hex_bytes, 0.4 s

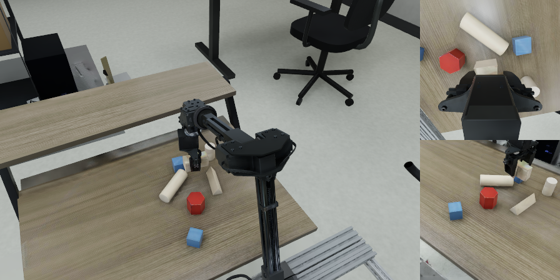R -34 577 547, 1 100 -2, -15 2 99, 45. Camera 668, 1 68 73, 100 -1 0

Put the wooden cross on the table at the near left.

9D95A98578007EC9CD662
